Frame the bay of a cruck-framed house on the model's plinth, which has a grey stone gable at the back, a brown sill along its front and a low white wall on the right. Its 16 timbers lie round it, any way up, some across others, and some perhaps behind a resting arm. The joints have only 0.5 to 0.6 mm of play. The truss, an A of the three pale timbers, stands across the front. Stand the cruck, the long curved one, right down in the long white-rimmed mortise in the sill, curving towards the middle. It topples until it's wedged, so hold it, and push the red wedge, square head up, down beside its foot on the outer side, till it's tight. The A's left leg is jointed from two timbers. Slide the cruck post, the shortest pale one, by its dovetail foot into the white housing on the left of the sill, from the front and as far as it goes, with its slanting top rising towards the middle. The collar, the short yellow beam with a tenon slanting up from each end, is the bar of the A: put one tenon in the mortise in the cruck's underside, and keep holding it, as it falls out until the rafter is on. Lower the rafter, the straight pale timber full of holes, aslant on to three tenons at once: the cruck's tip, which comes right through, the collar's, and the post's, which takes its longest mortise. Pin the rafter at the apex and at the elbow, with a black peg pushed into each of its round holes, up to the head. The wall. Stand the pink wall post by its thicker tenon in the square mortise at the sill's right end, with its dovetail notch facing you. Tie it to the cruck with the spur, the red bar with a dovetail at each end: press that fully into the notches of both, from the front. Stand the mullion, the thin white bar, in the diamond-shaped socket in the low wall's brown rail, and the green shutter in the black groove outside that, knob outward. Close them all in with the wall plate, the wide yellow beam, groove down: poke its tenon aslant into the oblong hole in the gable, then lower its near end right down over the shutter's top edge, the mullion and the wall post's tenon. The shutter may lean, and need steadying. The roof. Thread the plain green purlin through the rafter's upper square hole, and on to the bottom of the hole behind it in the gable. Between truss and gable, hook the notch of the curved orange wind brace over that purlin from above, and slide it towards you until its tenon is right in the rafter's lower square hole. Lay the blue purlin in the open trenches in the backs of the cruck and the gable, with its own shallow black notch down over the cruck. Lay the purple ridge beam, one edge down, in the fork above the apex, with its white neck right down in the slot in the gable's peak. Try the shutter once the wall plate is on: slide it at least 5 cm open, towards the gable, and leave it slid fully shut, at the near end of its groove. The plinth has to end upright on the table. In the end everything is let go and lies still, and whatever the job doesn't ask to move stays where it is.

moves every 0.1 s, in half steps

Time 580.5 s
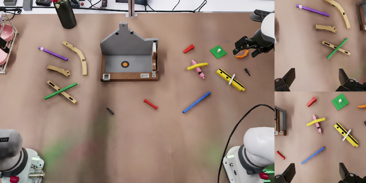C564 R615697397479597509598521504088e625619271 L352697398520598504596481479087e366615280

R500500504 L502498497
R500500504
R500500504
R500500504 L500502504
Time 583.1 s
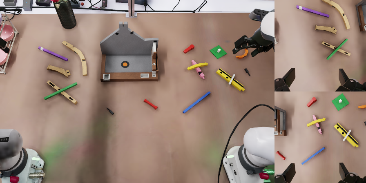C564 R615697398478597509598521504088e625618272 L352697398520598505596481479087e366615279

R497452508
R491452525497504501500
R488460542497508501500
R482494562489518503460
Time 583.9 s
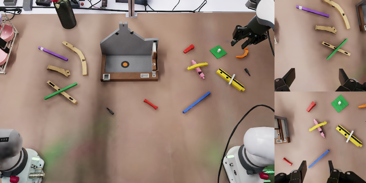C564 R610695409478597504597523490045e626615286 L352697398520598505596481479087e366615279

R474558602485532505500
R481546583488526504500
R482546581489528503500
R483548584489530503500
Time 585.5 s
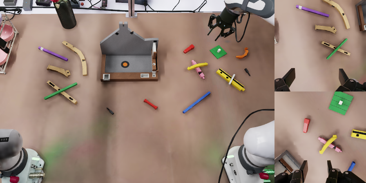C564 R597725445473596491580517442043e629624337 L352697398520598505596481479087e366615279

R487570584490526489500
R490560572492522490500
R491564575492522490500
R494568577490524489500
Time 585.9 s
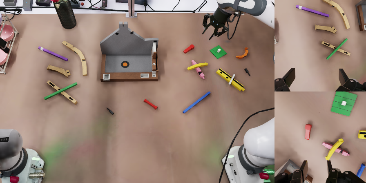C564 R593733454474596489573512433043e628631348 L352697398520598505596481479087e366615279

R494574581489526488500
R496564566490522489500
R496570563490520489500
R496574563491520487500
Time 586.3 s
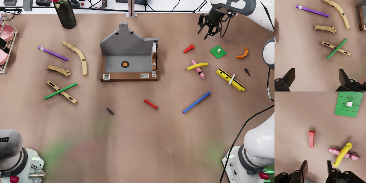C564 R591742462475596487566507425043e626639358 L352697398520598505596481479087e366615279

R495580565490522486500
R498568556491518487500
R499574547495512490500
R503572540496506491500
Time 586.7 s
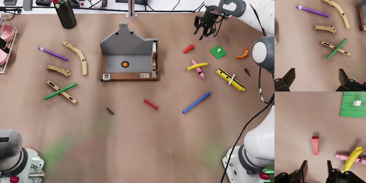C564 R588752468476596485561503421043e624649365 L352697398520598505596481479087e366615279

R506568532498504492500
R507562530500504493500
R508548524500504493500
R511540521503504492500
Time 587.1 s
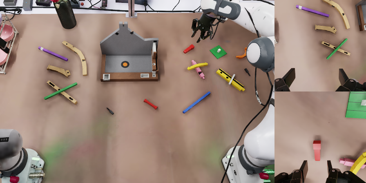C564 R587759470476596483561501421043e623655369 L352697398520598505596481479087e366615279

R512536519503504492500
R511534516503504492500
R512532515503504492500
R512534515503504492500
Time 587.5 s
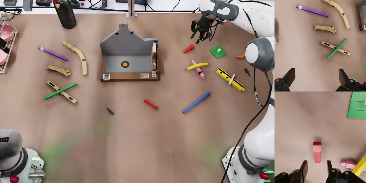C564 R586762470476595483561501421043e623656370 L352697398520598505596481479087e366615279

R514534516505504492500
R513534517505504492500
R512530515503504492500
R513524513503504492500
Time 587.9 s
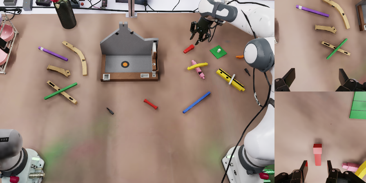C564 R586765470476596483561501420043e622658371 L352697398520598505596481479087e366615279

R513518513503504492500
R515514514504504493500
R515512514504504493500
R515512514503504492500
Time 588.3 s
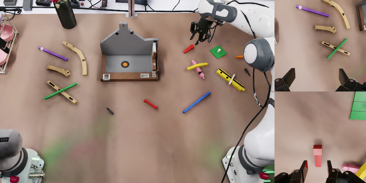C564 R587766470477596484560501420043e622658371 L352697398520598505596481479087e366615279

R512512510501502494500
R506510509
R503506507
R500504504
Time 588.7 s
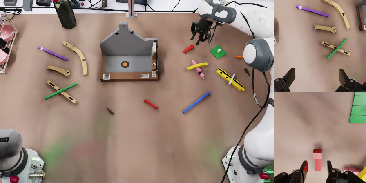C564 R588767471479596484559500420043e622659371 L352697398521598505596481479087e366615279

hold
hold
hold
hold
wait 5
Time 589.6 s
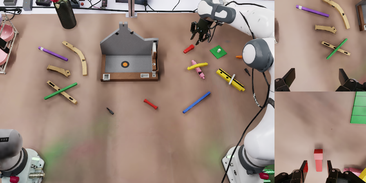C564 R588767472479597485559500420043e622660372 L352697398521598505596481479087e366615279

R499516494500500500513
R497532493500500500513
R495544492500500500513
R494550491
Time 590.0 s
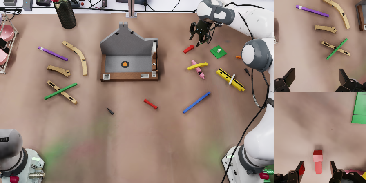C564 R587771471479596484559500420056e622661372 L352697398521598505596481479087e366615279

R495544492
R497536493
R497526493
R499516494
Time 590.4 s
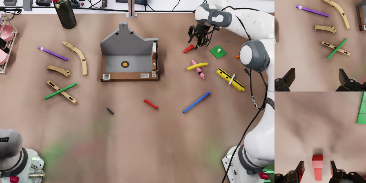C564 R586776471479596484559500419056e622663373 L352697398521598505596481479087e366615279

R499514494
R499516494
R500514496
R500514496
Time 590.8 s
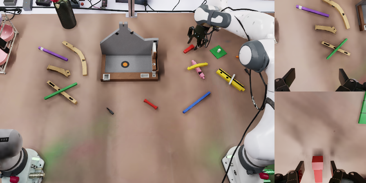C564 R586778471479596484559500419056e621664374 L352697398521598505596481479087e366615279

R500514496
R500512496
R500512496
R500510496
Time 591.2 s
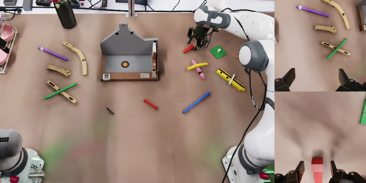C564 R586779471479596484559499419056e621665374 L352697398520598505596481479087e366615279

R500506496
R500504496
R500502496
R500502496
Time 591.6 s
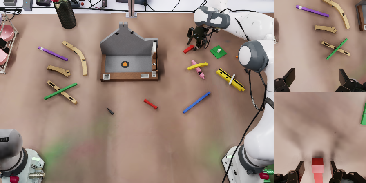C564 R586780471479597485559500419056e621665374 L352697398520598505596481479087e366615279

R501502494
R500498496
R500496496
R500494496
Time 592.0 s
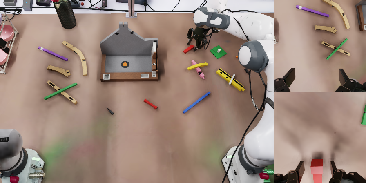C564 R586781470479597485559500419056e621665374 L352697398520598505596481479087e366615279

R499494497
R500494496
R500494496
R502494497
R501494498
hold
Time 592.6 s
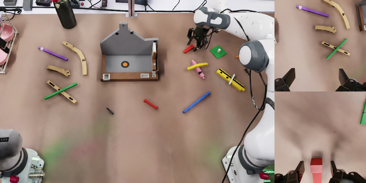C564 R586780470479597485560500420056e621664374 L352697398520598505596481479087e366615279

hold
hold
hold
R500502500499500502460
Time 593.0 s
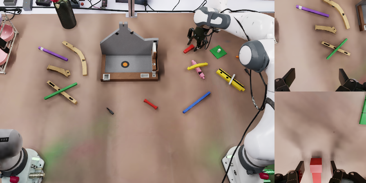C564 R586780470479597485560500420056e621664374 L352697398520598505596481479087e366615279

R497502501499500502460
R497502501499502502460
R497500501499502502461
R497500501499502502477
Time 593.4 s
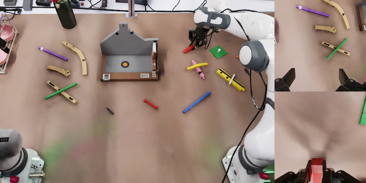C564 R586780470479597485560500420023e621664374 L352697398520598505596481479087e366615279

R497500501499502502477
R497500501499502502477
hold
hold
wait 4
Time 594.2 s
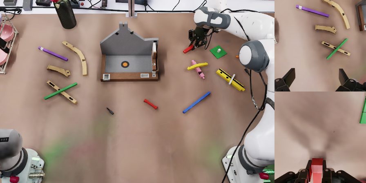C564 R586780470479597485559500420023e621664374 L352697398520598505596481479087e366615279

hold
hold
R500486500 L504480498497502489500
R500472500 L509458496495504478500
R500456500 L529440499492504464500
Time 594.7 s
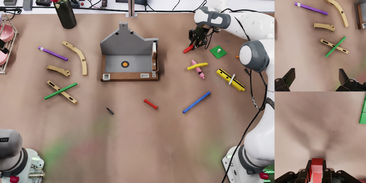C564 R586779470479596485559500419023e621663373 L352695395524597502595477480087e366615279

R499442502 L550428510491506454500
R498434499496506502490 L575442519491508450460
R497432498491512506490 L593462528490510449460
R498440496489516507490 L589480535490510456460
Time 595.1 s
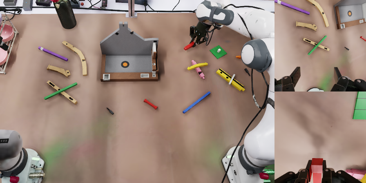C564 R586771470476596483557499418023e622661372 L362687392543590496588457481062e363615280

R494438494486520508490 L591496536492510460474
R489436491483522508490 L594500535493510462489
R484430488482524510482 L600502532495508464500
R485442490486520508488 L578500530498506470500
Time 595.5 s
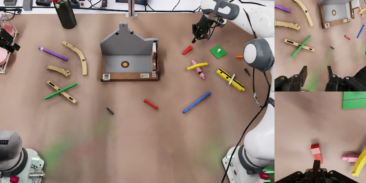C564 R585763468470593478549495413000e623659372 L375687393556582490580443481044e362614285

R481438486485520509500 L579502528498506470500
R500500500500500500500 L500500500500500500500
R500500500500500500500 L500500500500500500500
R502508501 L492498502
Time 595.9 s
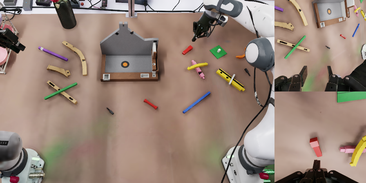C564 R584759467467591476545493411000e624658371 L379687393558580487578441481044e362614287

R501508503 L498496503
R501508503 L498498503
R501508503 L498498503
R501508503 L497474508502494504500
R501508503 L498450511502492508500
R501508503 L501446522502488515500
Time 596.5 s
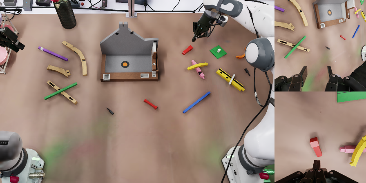C564 R584759467467591476545493411000e624658371 L379685394557581489579442483044e362614286

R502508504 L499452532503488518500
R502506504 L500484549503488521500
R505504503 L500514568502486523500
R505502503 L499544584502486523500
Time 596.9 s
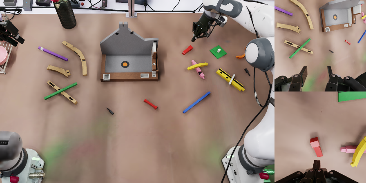C564 R583760467467591476545493411000e624659371 L380681398549587494586450488044e364614285

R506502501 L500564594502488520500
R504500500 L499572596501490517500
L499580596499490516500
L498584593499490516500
